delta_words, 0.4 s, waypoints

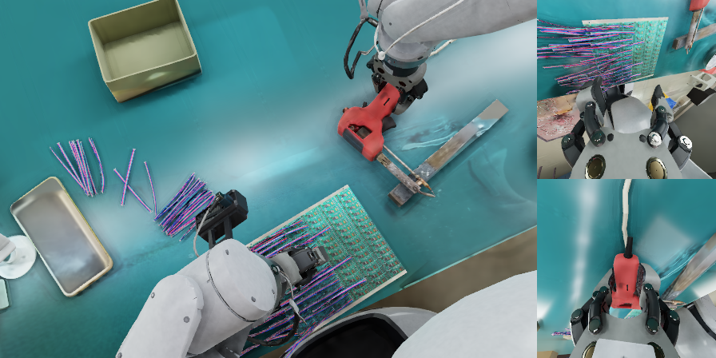R 208 832 389, 10 99 -3, 78 -10 -61, 39. L 37 734 85, 37 91 21, 78 -42 47, 78. Camera 850, 0 96 28, 100 0 0

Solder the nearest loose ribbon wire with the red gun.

R left 1 up 1 tipaway 0 open 28 L right 0 tipaway 0 open 1
